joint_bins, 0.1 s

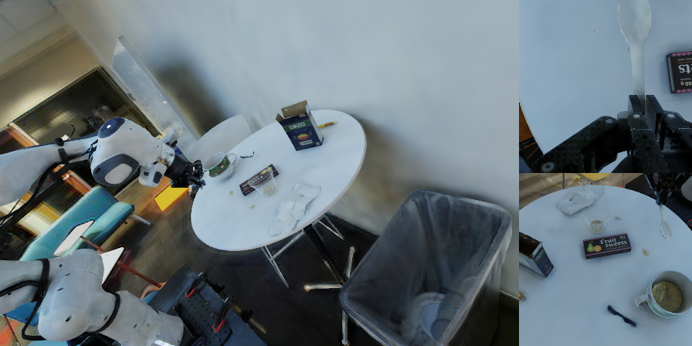R joints -18 -33 18 -154 37 134 99, 430 48 151, 29 28 -92, 80 -60 7, 10. Camera 226 -758 515, 40 77 -50, 60 -63 -50

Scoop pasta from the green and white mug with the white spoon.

127 136 133 140 119 123 132 0
